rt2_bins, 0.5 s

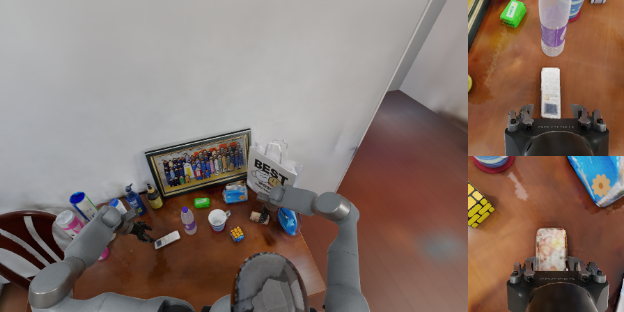R 598 -66 17, 14 25 -96, 95 -30 7, 55. L 439 484 123, 21 -35 -91, -87 -50 -1, 65. Camera -106 50 1297, 68 2 -73, 2 -100 -2

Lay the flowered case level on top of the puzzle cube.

0 128 128 151 128 128 128 144 128 128 128 128 128 128 89
